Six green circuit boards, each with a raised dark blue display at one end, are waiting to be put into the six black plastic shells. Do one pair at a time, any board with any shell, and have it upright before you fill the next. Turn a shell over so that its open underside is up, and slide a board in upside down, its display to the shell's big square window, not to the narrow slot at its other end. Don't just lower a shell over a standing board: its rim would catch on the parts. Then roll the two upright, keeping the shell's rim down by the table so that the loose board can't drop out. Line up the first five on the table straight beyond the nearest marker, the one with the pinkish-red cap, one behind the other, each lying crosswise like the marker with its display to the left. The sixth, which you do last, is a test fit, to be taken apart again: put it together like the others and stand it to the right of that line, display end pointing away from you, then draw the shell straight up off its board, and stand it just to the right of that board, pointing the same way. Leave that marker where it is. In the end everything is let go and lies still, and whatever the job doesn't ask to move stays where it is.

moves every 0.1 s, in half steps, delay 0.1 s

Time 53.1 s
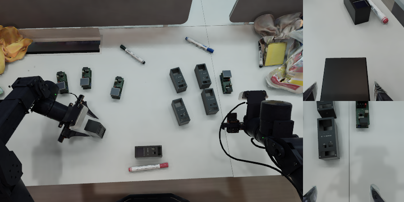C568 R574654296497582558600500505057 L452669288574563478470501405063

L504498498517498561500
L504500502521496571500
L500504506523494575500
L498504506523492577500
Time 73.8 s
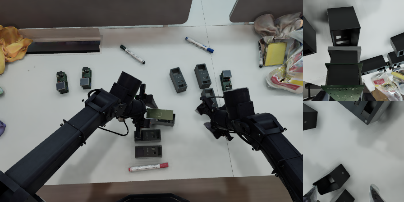C568 R548662296470587538567548443056 L507662299559579513508479597034

R572472505542442446500 L520500511507504488490
R574470505541442444500 L516490509506504490490
R574470503535444439500 L514486507504504490490
R574470505531444437505 L514488505504504490490
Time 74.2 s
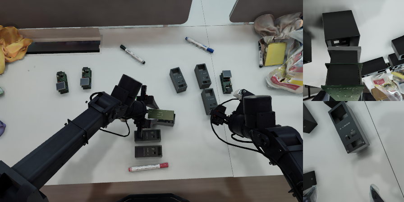C568 R564657295486586550594527480056 L507664300560579513508478597034

R558474507524454447500 L514488505504504490490
R544478508518462459500 L514486505504504492490
R520484511513476479500 L510488504502502494490
R503490512508488492500 L508492502
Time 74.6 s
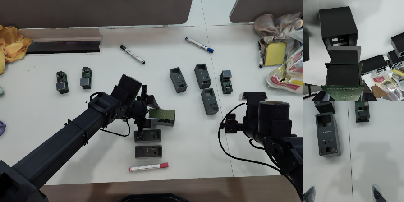C568 R574655294498583555600500503060 L509663300563577513508476597034

R493492512506494500500 L506496500
R493490514506496502500
R493490514506496502500
R491492512506496502500
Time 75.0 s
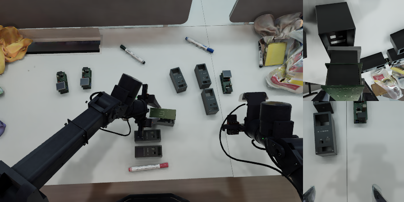C568 R575654294499583556600498505060 L509663300563576514508476597034

R491492512506498502500
R494496508
R496498504
hold
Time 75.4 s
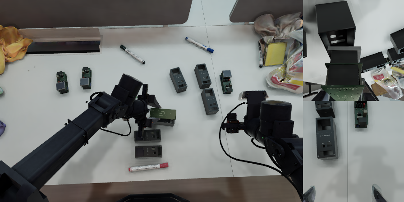C568 R574654296498582558600499505060 L509663300563576514509476597034

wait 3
L500504500
L500508500
L498512498
L498516498
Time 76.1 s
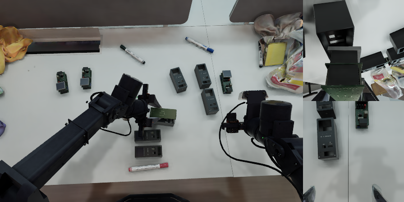C568 R574653296498581558600499506060 L509663300564576514508475596034

L498518498
L498520498
L492516492
L489510487
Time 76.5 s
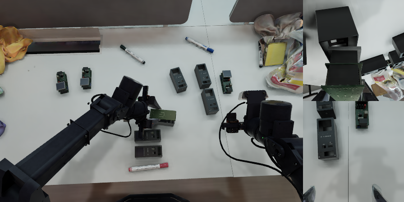C568 R574653296498581558600499505060 L509667300564576513509476597034

L490508492500498502490
L492504498
L492508502502498502490
L492512502
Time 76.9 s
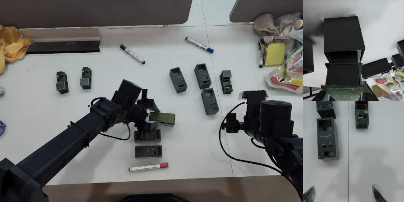C568 R574654296498581558600499505060 L508669298563576513509476597034

L492508504494500506490
L492508506486500507490
L492508504482502507490
L492508498480502505490
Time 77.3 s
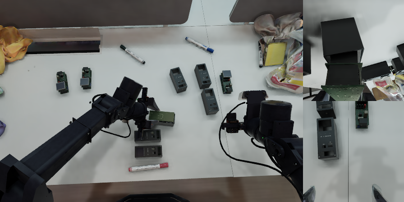C568 R574654296498582558600499505060 L508669300561578509509482598034

L494508498480502505490
L494508498480504505490
L492508498480504505490
L492508496478502507490
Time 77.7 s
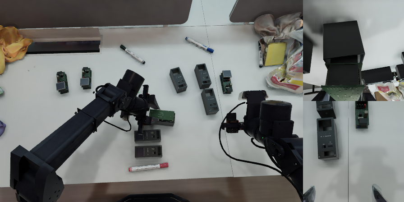C568 R574654296498582558600499505060 L508670301560580499511493599034

L492510496486502507490
L494516494492502508490
L494518496496500506490
L494520498498500508490
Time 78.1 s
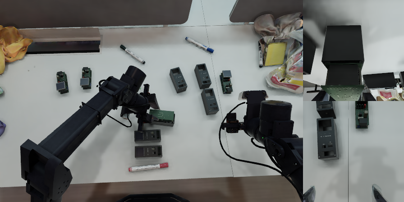C568 R574654296498582558600499505060 L508672301558581493512500599034

L494514498500500506490
L494510498
L494504498
L494504498
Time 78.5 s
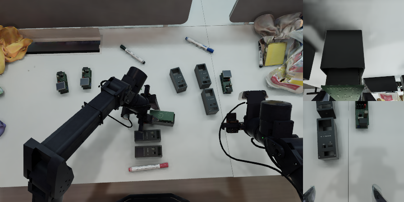C568 R574654296498582558600499505060 L508673301557582493512500599034

L494504498
L494504498
L494504498
L494502498
L496502498
hold
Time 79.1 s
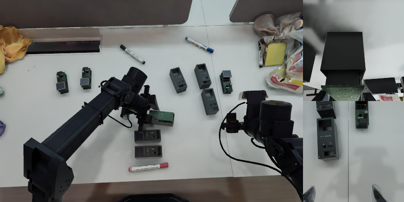C568 R574654296498582558600499505060 L508674301556583493512500599034

hold
hold
L500498500500500500528
L498498500500500500528
L500498500500500500524
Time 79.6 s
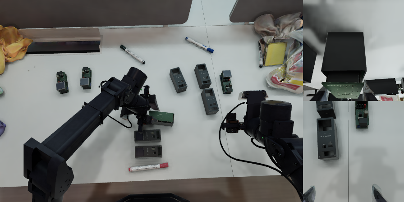C568 R574654296498582558600499505060 L508674301556583493512500599055

L500498500500500500506
hold
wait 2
L498512502
L494524504500500498500
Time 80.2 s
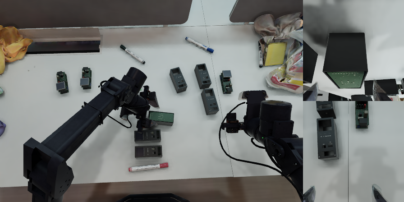C568 R574654296498582558600499505060 L507674301555583493512500599061

L492530504500498496500
L494530504
L498516502500500496460
L502502502502500496460
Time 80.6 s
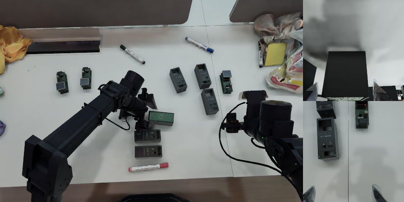C568 R574654296498582558600499505060 L506679301556582494511500599043

L502502502500500498460
L502502500500500498461
L502470498500502498461
L502438498500502498461
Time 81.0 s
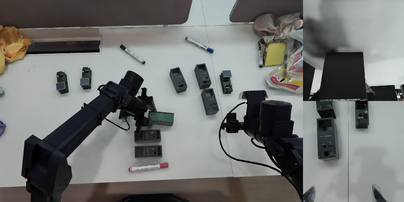C568 R574654296498582558600499505060 L506678301557582494511500599039

L490410496508518498490
L476400491516532497490
L455432482526554495490
L443464479534572492490
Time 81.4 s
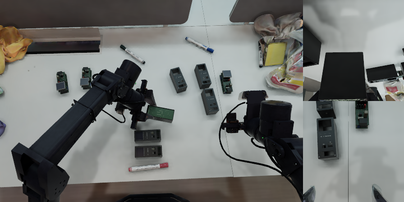C568 R574654296498582558600499505060 L502661301557582492529489595039

L437486481540580490490
L439486481543582486490
L439484481545580482490
L443486477545582480490
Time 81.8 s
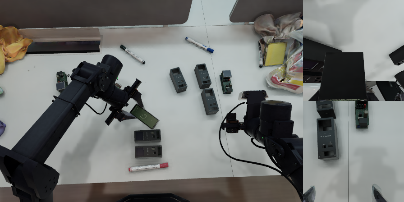C568 R574654296498582558600499505060 L489659299556581485567465565039

L441488481545580478490
L439490481547578474490
L439490479547576472490
L441490481549576470490
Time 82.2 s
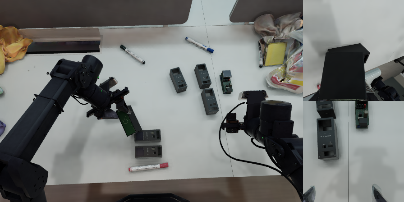C568 R574654296498582558600499505060 L476658296559579481581443515039

L441490481551574468490
L441490479552570466490
L441488479556568464490
L441488479558566463490
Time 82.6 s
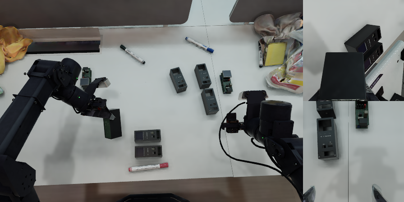C568 R574654296498582558600499505060 L463657294564574479564434461039

L443490481562562463490
L443492481564560463490
L445492486568556465490
L447492486572552467490
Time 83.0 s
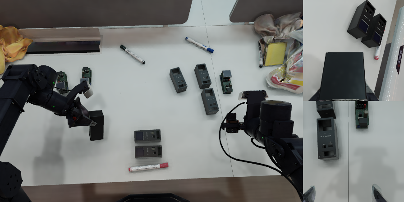C568 R574654296498582558600499505060 L451657291571568482529449419039

L449494486573548469490
L448496488575548471490
L454510490565540473490
L460522490555534474490
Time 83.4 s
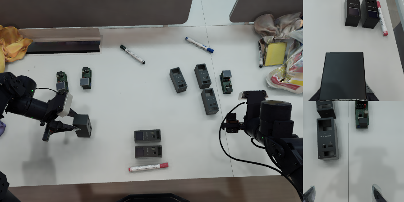C568 R574654296498582558600499505060 L439658288577563490497489401039

L480540493529520481490
L498556496505508486490
L508546500496502490490
L508532502498500492490
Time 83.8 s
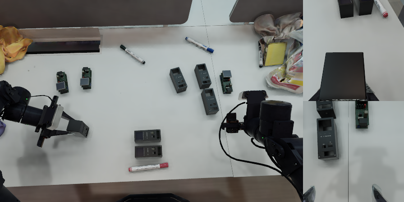C568 R574654296498582558600499505060 L436667287580559490487500401039

L508514502498498494508
L508506500496498494500
L508502498496498494525
L508502498496498494524
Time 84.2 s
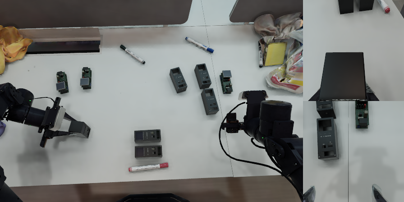C568 R574654296498582558600499505060 L436669288580559491487502401049

L506502498498498508514
L506502496499498522500
L506502496502498546500
L506504498505496562500
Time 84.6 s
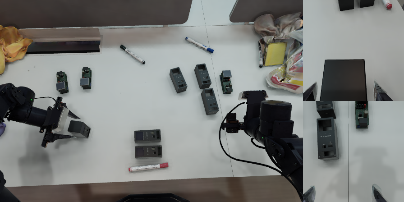C568 R574654296498582558600499505060 L437669287571570492486502401062

L504506502507496572500
L500508502507494576500
L496510500507492578500
L494508500507492578500
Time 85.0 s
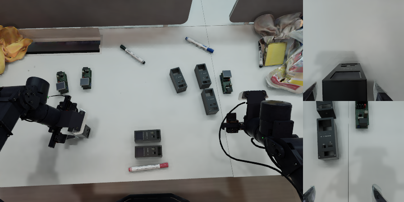C568 R574654296498582558600499505060 L439668287530595497484502401062

L494506502509492578500
L492504500509492578500
L492500500510492581500
L492500498510492581500
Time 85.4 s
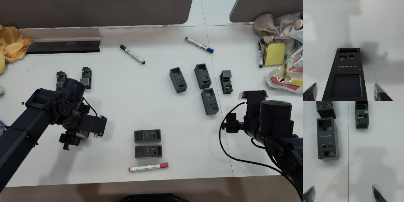C568 R574654296498582558600499505060 L440668287480598504485501401062

L490500496510492583500
L488496495510494583500
L488492497509494574500
L488490497509496564500
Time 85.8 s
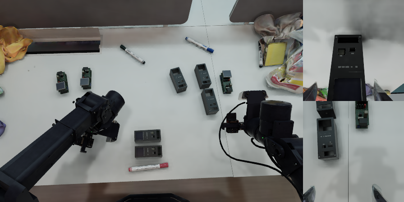C568 R574654296498582558600499505060 L441669287437577509486500401062

L488490497506498540500
L490492498503498520500
L492494500502498508500
L492500500500500506500
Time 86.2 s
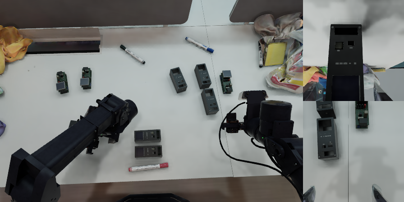C568 R574654296498582558600499505060 L440668287426566510488501401062

L494500500500502506500
L494500500500502506500
L496500500
hold
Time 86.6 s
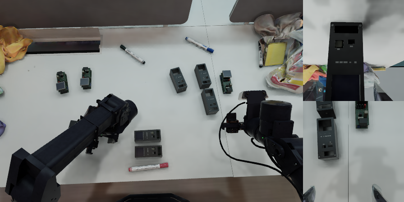C568 R574654296498582558600499505060 L440668287425565510487501401062

hold
hold
hold
hold
L500500500498500500460
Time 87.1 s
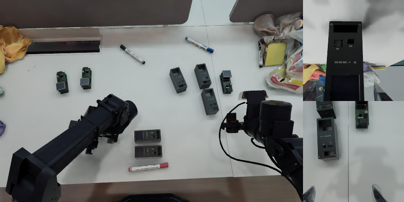C568 R574654296498582558600499505060 L440667287424564510487501401062

L500500500498500502460
L500500500500500500460
L498500500500500500462
L500482500500502500461
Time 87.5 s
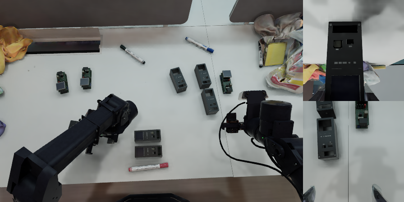C568 R574654296498582558600499505060 L440668287424564510487500401039

L502462500500502498461
L540452506505520484490
L578452511507538470490
L613460517512556464490
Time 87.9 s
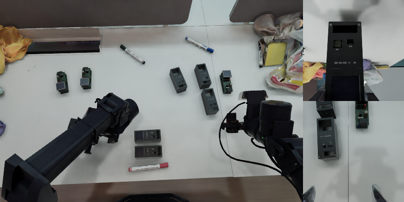C568 R574654296498582558600499505061 L446660288431570520476505403039

L625466522516566465490
L627466524521570469490
L627464528527570471490
L625464528529570471490
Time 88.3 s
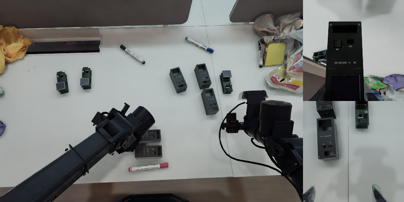C568 R574654296498582558600499505061 L469655290462576552441523423039

L627464528529570467490
L633462530530570465490
L639462530532570465490
L611486523529554473490
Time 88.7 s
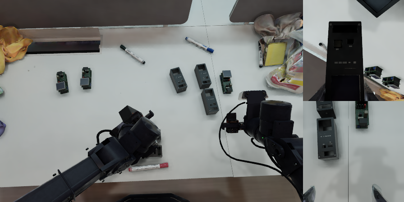C568 R574654296498582558600499505061 L491652293503571571420544459039

L579508518527536481490
L545532514519518489490
L527548513510508490490
L519536513493482486490
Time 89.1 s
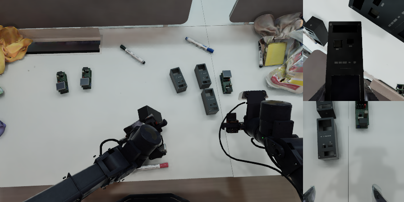C568 R574654296498582558600499505061 L499661294517564575417551476039

L521518515479460481490
L515504515473448477490
L506510510467446477490
L496510510463448474490
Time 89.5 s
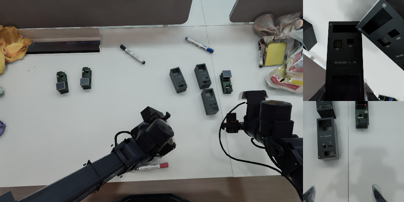C568 R574654296498582558600499505061 L501665297504575566433551446039

L496506510463450468490
L494504508462456462490
L492506508462460458490
L490508510462464454490
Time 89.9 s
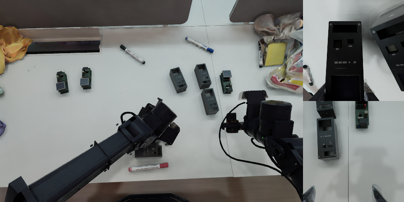C568 R574654296498582558600499505061 L499666298503589546462543418039

L491510512462468450490
L494514508462474446490
L494518504464480444490
L496522494465486440490
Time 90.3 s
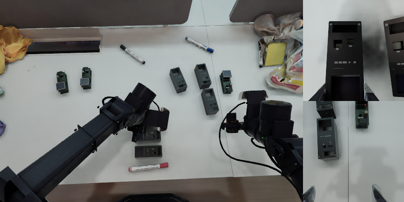C568 R574654296498582558600499505061 L493670300523594526491529405039

L499526486465490438490
L505528480467496440490
L509530472468502443490
L515524473474506453490
